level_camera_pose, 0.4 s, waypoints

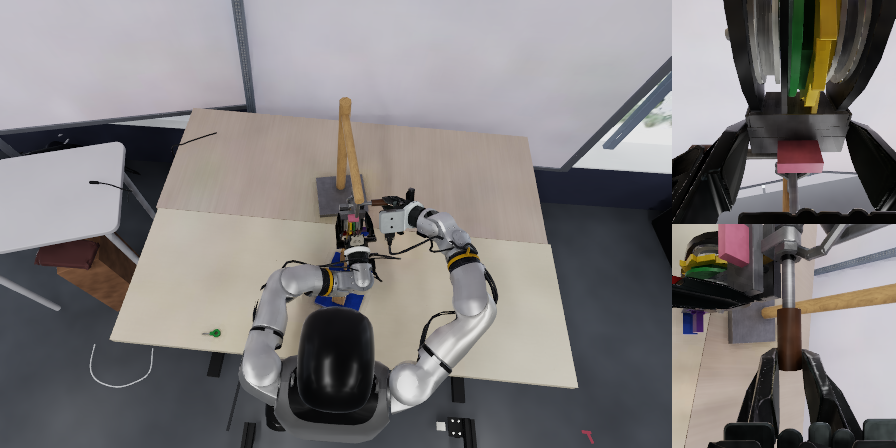R 141 811 514, -54 52 66, -4 -80 59, 16. L 62 850 497, -10 -10 99, -99 0 -10, 63. Camera 1041, 2 87 49, 100 -2 0
R535703379446552566496420559016 L515713374490490599401500490063

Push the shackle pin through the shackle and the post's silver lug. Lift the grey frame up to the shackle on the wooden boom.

R532703378446552566495420559000 L515712374490490599401500490046
